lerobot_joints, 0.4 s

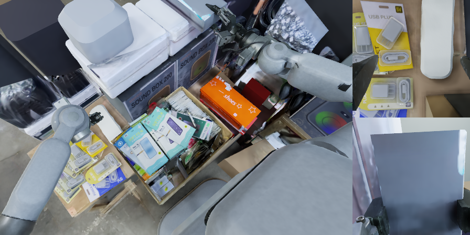R joints -125 12 85 115 -7 -9 8, 578 -419 499, 99 12 0, 0 -1 100, 57. L joints -26 -49 63 -93 -143 32 -67, 595 174 242, 39 1 -92, 3 -100 0, 87. Camera 132 72 1051, 31 -24 -92, -61 -79 0
{"right_j1.pos": -124.9, "right_j2.pos": 12.2, "right_j3.pos": 85.3, "right_j4.pos": 114.9, "right_j5.pos": -7.2, "right_j6.pos": -9.3, "right_j7.pos": 7.6, "right_grip.pos": 65, "left_j1.pos": -25.9, "left_j2.pos": -49.2, "left_j3.pos": 63.3, "left_j4.pos": -93.1, "left_j5.pos": -142.7, "left_j6.pos": 31.6, "left_j7.pos": -67.0, "left_grip.pos": 99}

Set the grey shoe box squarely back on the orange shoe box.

{"right_j1.pos": -123.5, "right_j2.pos": 13.5, "right_j3.pos": 88.1, "right_j4.pos": 116.0, "right_j5.pos": -6.9, "right_j6.pos": -9.0, "right_j7.pos": 3.3, "right_grip.pos": 18, "left_j1.pos": -25.9, "left_j2.pos": -49.2, "left_j3.pos": 63.3, "left_j4.pos": -93.1, "left_j5.pos": -142.7, "left_j6.pos": 31.6, "left_j7.pos": -67.0, "left_grip.pos": 100}
